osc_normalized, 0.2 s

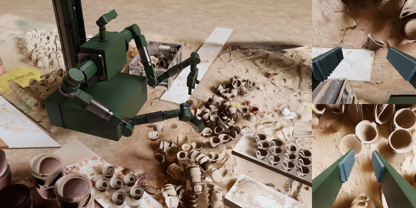R 621 1 88, 25 43 -87, 85 -52 -1, 34. L 475 395 128, 0 0 -100, -2 -100 0, 86. Camera 873 -1470 1294, -28 78 -56, 94 34 0

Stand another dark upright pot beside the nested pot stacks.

[0.092, 0.034, -0.009, 0.052, 0.061, -0.169, 0.22, 0.000, 0.000, 0.000, 0.000, 0.000, 0.000, -0.99]
